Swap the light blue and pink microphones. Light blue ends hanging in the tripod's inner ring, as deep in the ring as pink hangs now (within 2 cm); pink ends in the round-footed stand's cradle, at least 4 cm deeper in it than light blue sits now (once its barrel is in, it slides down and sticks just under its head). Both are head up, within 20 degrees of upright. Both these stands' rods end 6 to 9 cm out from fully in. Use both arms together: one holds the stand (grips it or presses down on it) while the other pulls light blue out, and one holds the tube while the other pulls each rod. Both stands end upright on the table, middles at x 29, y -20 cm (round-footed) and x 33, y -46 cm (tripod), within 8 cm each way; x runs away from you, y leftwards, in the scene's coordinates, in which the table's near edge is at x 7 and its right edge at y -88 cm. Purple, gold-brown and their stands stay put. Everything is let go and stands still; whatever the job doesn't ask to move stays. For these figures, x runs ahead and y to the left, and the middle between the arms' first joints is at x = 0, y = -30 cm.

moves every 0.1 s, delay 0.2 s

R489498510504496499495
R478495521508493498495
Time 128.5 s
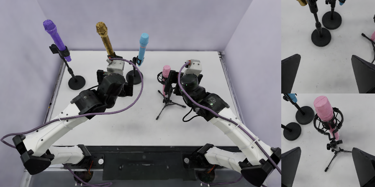C559 R539669366487543589597523503092 L475662363512544589599498487093

R468493531512489497500
R472492527511491498500
R469486527514490498495
R466480528516490499495
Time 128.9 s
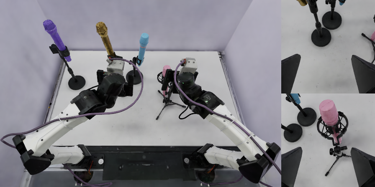C559 R534671372483540590598519510088 L475662363512544589599498487093

R459478532518489498500
R465482525515490499500
R464480526516491499494
R465475527517491499494
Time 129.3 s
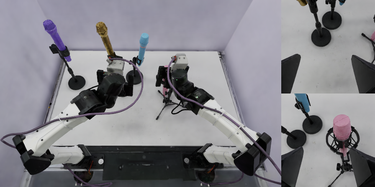C559 R525671380477533592597514519083 L475662363512544589599498487093

R460475533518490499495
R466477525515492499500
R467472528516491501494
R468466531517490502495
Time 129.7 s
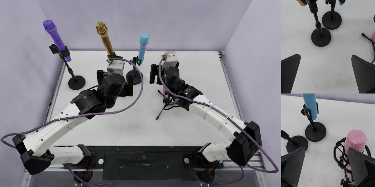C559 R519674387474528592596509525078 L475662363512544589599498487093

R467465537517489502500
R473470532514491502500
R480474528512492501500
R485473525512493502500
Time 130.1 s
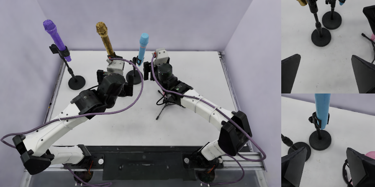C559 R509675396466522591594504534073 L475662363512544589599498487093

R485472524512493503500
R486475522510494503500
R487476519509494502500
R488474516509495502500
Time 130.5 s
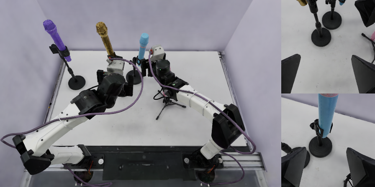C559 R507675402462520590592502538073 L475662363512544589599498487093

R490473515509495503500
R491474514509496503500
R491476514509496503500
R491476514508496502500
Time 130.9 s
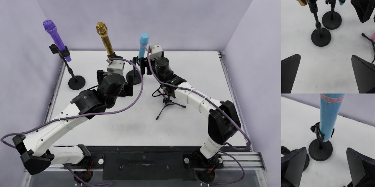C559 R505676406459519589591500542073 L475662363512544589599498487093

R491475511508497503500
R493473509508497503500
R494474506508498503500
R494474506508498503500
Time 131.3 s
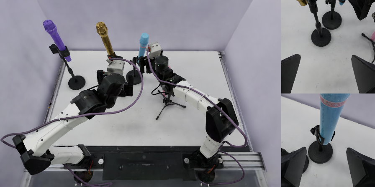C559 R505677408457519588590500543073 L475662363512544589599498487093

R495474506508499503500
R495474506507499503500
R496477505507499503500
R497484503505499502500
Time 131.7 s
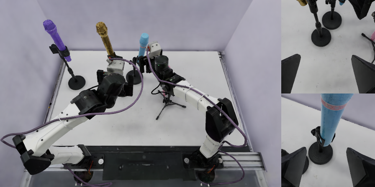C559 R504674409457516589590499544073 L475662363512544589599498487093

R499494501
hold
hold
R500503500
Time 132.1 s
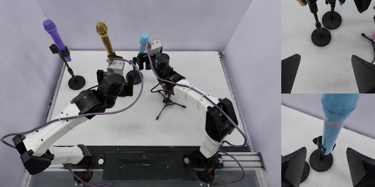C559 R503670409455511589589499545073 L475662363512544589599498487093

R500502500
R501502500
R500502500
R500502500
R500502500
R500502500
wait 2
R498515505
R496529511
R495531511
R494538514499499500500
R495538512
R495532510
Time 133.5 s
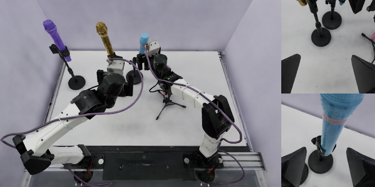C559 R501676413456512589589499545073 L475662363512544589599498487093

R495530511
R494524511
R494518511
R495511508
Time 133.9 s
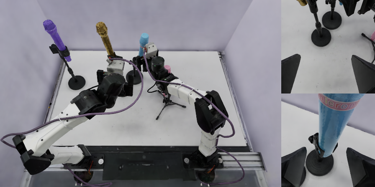C559 R499685417455513588589499545073 L475662363512544589599498487093

R495502508
R495494508504499503500
R494491509504499503500
R495495509503499502500
